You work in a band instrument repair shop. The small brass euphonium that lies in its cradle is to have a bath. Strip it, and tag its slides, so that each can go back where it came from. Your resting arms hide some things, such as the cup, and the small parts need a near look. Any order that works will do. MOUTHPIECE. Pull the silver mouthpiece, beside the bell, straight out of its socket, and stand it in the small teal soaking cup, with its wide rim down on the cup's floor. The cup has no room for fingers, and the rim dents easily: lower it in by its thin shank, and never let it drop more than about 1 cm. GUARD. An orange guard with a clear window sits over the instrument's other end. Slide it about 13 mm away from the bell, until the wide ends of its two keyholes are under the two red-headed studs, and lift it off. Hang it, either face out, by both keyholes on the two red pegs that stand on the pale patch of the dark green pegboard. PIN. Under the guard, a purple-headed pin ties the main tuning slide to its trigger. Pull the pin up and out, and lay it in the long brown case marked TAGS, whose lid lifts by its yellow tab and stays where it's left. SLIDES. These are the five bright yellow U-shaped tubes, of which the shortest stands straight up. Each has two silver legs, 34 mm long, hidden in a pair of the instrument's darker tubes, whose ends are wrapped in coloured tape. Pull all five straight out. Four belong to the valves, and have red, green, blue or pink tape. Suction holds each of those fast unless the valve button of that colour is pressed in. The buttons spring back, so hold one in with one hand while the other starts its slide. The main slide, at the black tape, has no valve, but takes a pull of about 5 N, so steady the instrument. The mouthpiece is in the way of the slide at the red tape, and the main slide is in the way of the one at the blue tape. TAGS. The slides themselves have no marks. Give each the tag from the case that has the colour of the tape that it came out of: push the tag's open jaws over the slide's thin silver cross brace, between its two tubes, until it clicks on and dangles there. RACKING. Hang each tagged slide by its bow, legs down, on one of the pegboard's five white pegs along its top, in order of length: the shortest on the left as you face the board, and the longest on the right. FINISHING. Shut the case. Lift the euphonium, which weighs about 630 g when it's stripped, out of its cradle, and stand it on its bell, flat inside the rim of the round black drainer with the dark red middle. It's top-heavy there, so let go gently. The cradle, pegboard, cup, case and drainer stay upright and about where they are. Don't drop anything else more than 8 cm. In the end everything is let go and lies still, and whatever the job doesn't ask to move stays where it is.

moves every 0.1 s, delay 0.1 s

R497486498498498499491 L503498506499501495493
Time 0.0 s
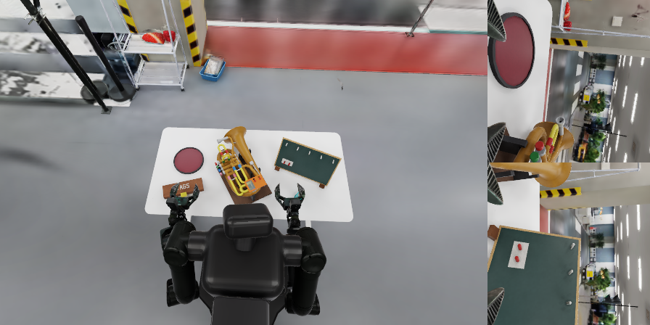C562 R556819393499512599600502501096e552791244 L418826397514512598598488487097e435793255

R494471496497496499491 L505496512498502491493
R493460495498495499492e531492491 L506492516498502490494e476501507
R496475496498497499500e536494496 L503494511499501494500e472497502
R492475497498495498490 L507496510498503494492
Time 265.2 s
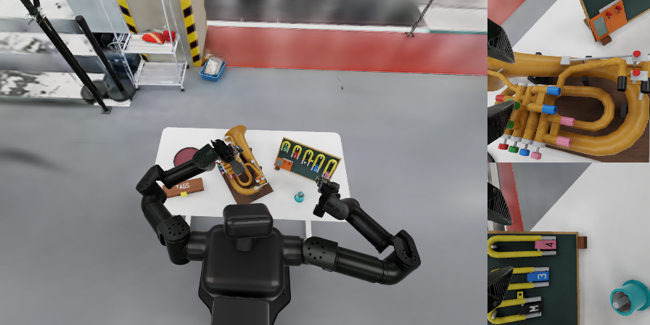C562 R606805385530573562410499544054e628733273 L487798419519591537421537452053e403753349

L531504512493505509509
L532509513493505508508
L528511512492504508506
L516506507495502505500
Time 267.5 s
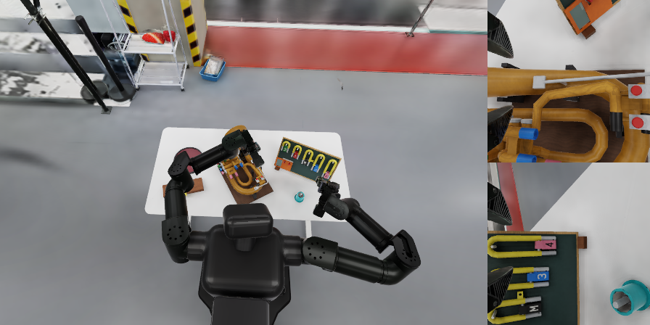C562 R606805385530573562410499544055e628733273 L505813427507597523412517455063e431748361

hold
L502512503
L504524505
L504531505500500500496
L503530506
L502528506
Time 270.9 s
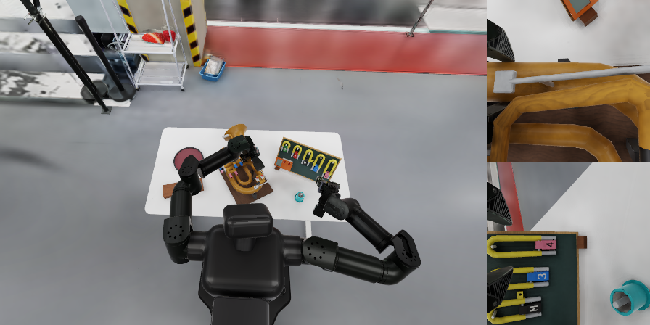C562 R606805385530573562410499544055e628733273 L507831431507597522412516456050e439753361

L501480505
L501489505
L501495503
L501495503
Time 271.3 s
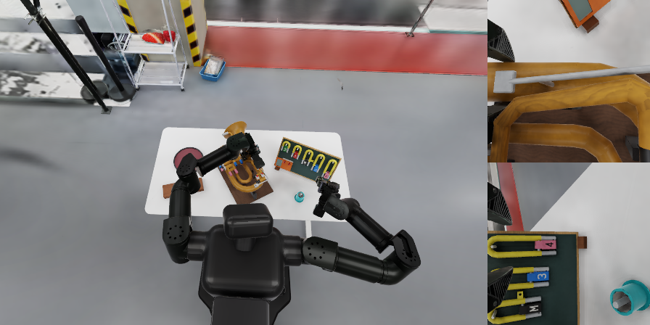C562 R606805385530573562410499544055e628733273 L507826431507597523412517456050e438751361

L501495503
L501495503
L501495503
L500497502
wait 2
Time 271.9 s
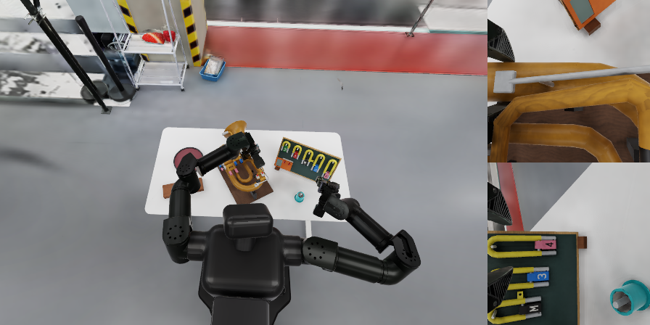C562 R606805385530573562410499544055e628733273 L507825432507597523412517456050e437750361

hold
L500481500
L500464500
L500453503500499498490
L497453502499497498490
L489462502495492495490
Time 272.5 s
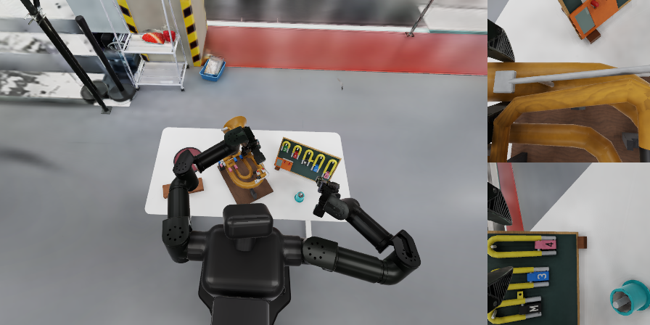C562 R606805385530573562410499544055e628733273 L506811431507597522413517454050e435746363

L483470502492487492490
L477478503490485492490
L478480503490485492490
L478481503491485491490
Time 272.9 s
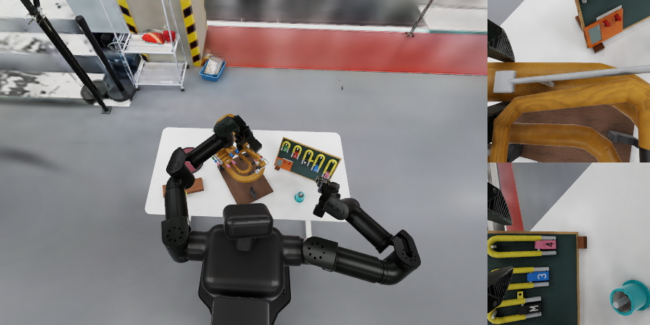C562 R606805385530573562410499544055e628733273 L500799432513598512424518437050e431742363

L476482504491485490490
L473484503492485490490e478491497
L472486502492485490490e475492495
L468486504493485490490
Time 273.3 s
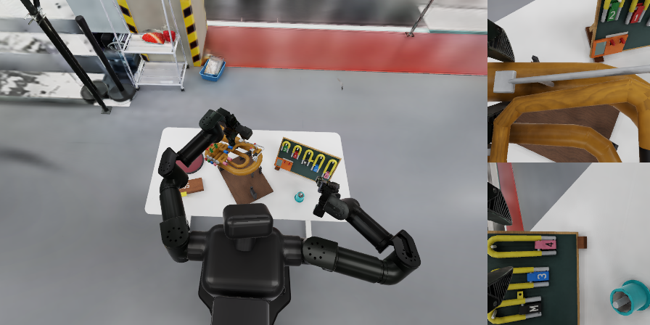C562 R606805385530573562410499544055e628733273 L490792433526597503443517420050e423741362

L469486503493485489490
L467488503494485489490
L468489502494486488490
L469491503495485487490
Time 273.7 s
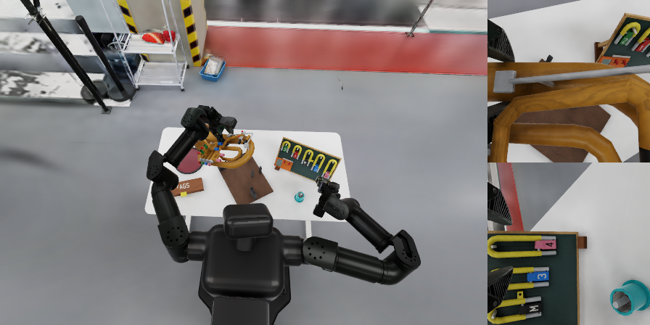C562 R606805385530573562410499544055e628733273 L477786435540592500464516408050e413740359

L469492503496485488490
L469493502497486488490e472502483
L469494503497485487490e472503482
L467496502497485487490
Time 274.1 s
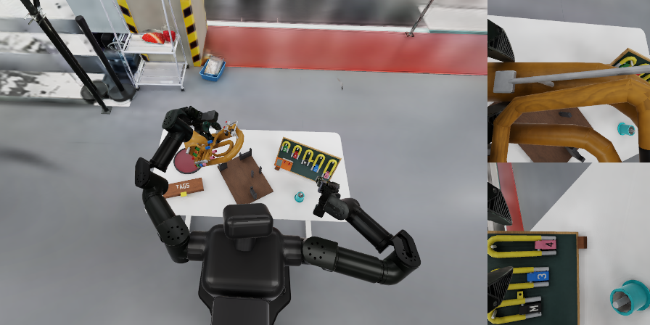C562 R606805385530573562410499544055e628733273 L464782437555583506488515402050e402742353

L469496502498486487490
L470496502499485487490
L470497502500485487490
L470498501500486487490
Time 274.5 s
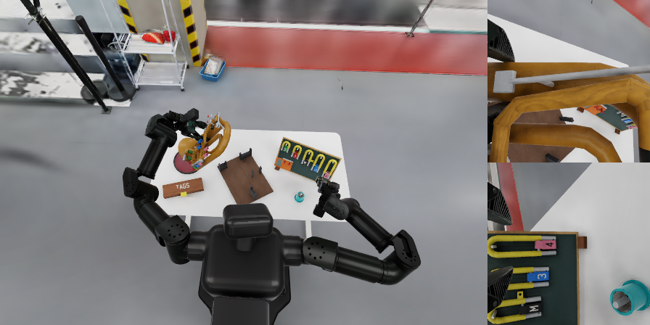C562 R606805385530573562410499544055e628733273 L451780439567572517513512402050e392745345

L471499502501486487490
L471499502502485487490
L471499501502485487490
L471500501503486487490
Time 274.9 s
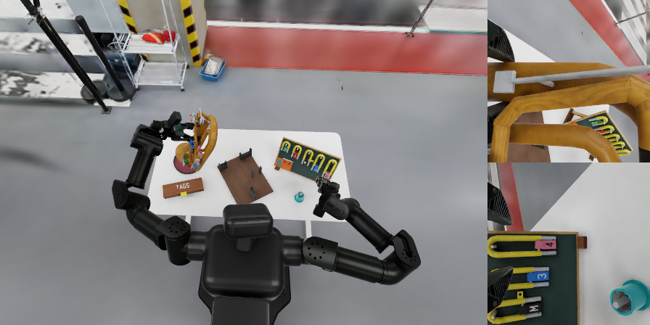C562 R606805385530573562410499544055e628733273 L440778441574558534536509407050e384749334

L471501501504486487490
L471503501504485488490
L471504501505486488490
L472504501506486488490e493514472
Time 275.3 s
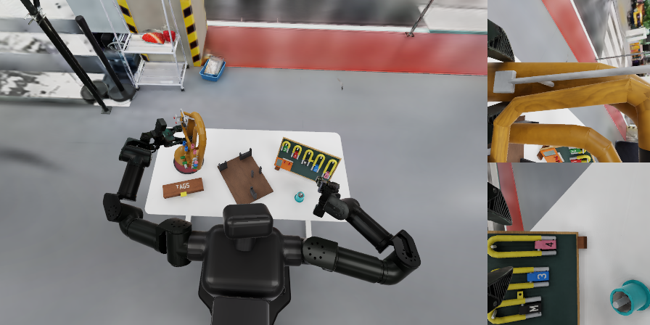C562 R606805385530573562410499544055e628733273 L428778443574542553556506418050e378752323

L471506501506485489490e495515472
L474511500506487489490
L478516500505489491490
L483515500504491493490
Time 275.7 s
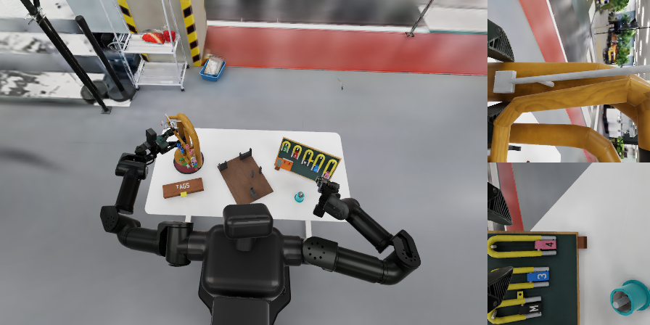C562 R606805385530573562410499544055e628733273 L416781445566526570572503431050e376757313

L491513499503495496490
L494512500502498497490
L496511501501498498490
L497508501
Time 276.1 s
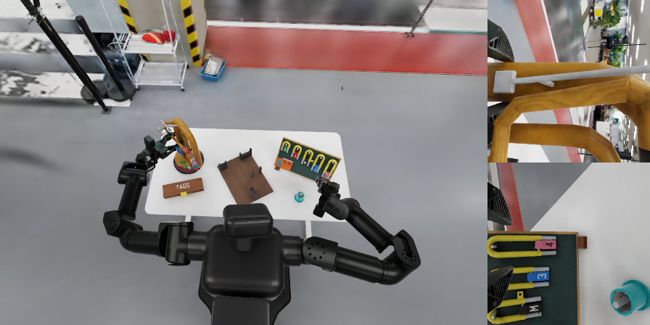C562 R606805385530573562410499544055e628733273 L413787445563521575577500436050e377762310

L498505500502499499490
L498505500
L499506500502499498490
L499505501
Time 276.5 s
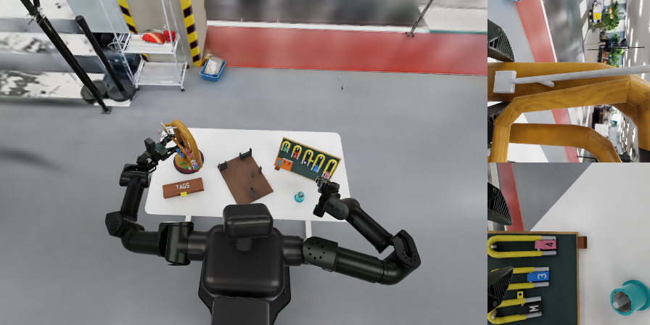C562 R606805385530573562410499544055e628733273 L412791445562519576578501437050e378764310

L499505501
hold
L500496501
L500495500
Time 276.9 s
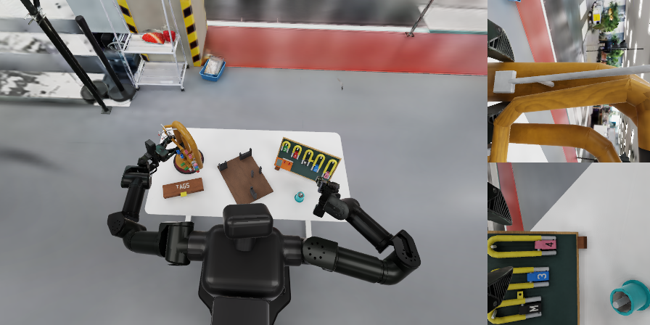C562 R606805385530573562410499544055e628733273 L411794445561519577578500437050e379765310

L500495500
L500495500
L500495500
L500497500
hold
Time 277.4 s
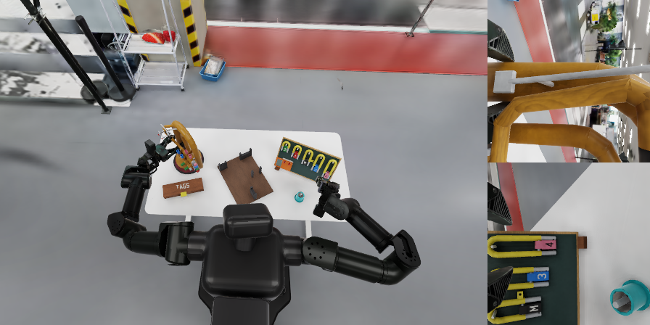C562 R606805385530573562410499544055e628733273 L411793445562518577578500437050e379765310

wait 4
L498506499
L496511497
L497512497
L500512498
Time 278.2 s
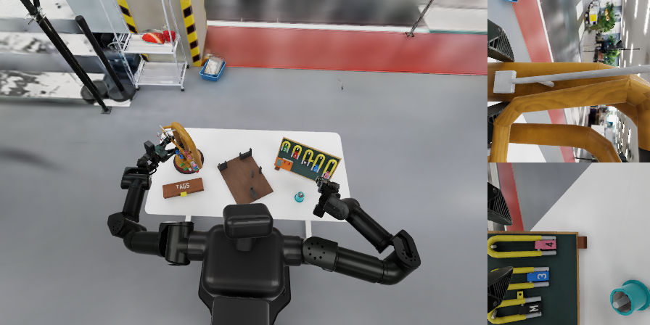C562 R606805385530573562410499544055e628733273 L410794444561517577578501438050e379766310

L501510500
L501509500
L500507500
L500507500
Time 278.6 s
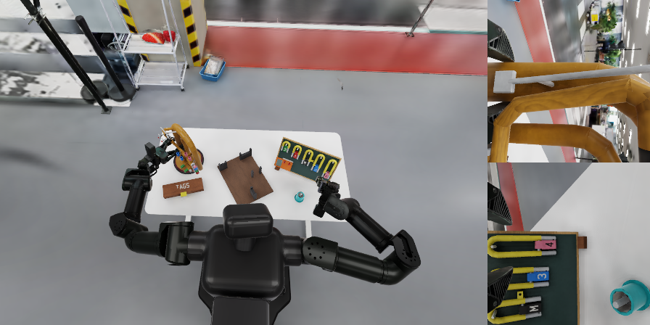C562 R606805385530573562410499544055e628733273 L410797444561518577578500438050e380767310

L501507500
L502506500
L501507500
L501506500
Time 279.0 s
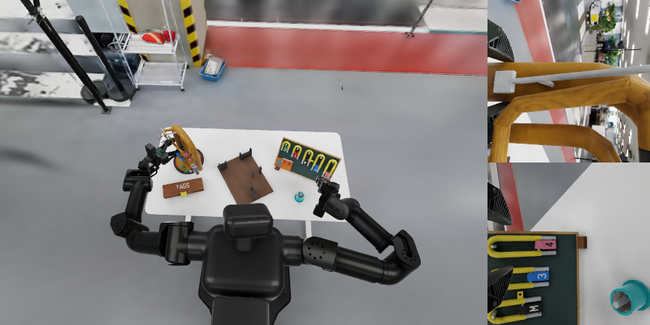C562 R606805385530573562410499544055e628733273 L410799444561517577578500438050e381768311

L501503500
L501502500
L502502500
L502502500
L502502500
L501502500
L501502500
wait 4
L500501500
L500501501
L500501501500500500508
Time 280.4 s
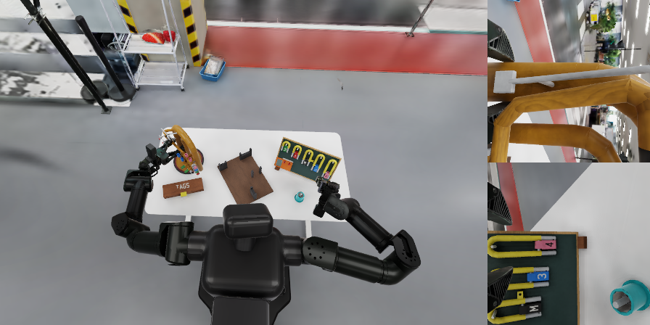C562 R606805385530573562410499544055e628733273 L410800444562517577578501437050e382769311

hold
hold
hold
hold
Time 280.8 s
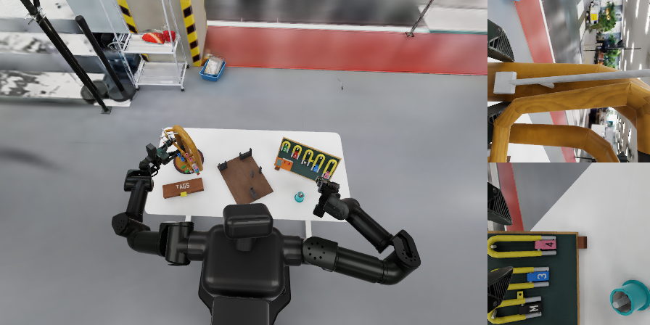C562 R606805385530573562410499544055e628733273 L410800444562517577578500437050e382769311

L499500500500500500514
hold
hold
L501500500500500500495
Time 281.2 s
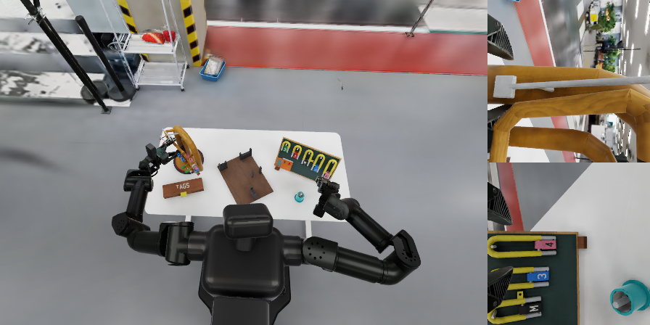C562 R606805385530573562410499544055e628733273 L410800445562517577578500437060e382769311

L501500500500500500492
L501501499500500500493
hold
hold
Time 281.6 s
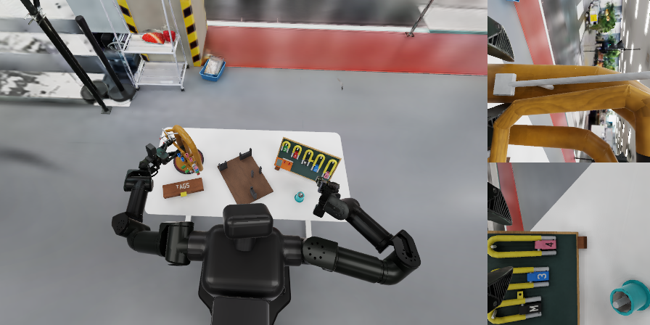C562 R606805385530573562410499544055e628733273 L410800445562517577578501437055e382769311

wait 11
L496498496
L492497491
L487497485500500500505
L485497481500501500505
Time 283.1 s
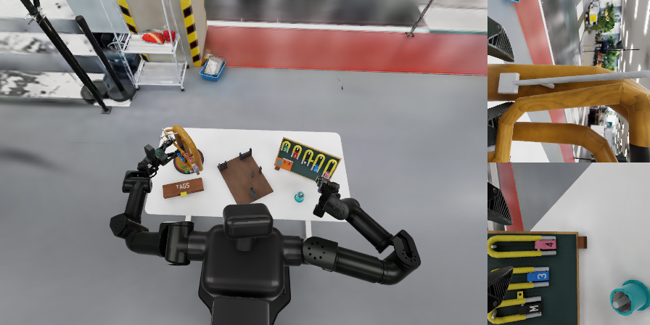C562 R606805385530573562410499544055e628733273 L408799442562517577578500438055e380768309

L481497476499500501510
L480496475499500501508
L485498480500500501506
L488500483500500500512
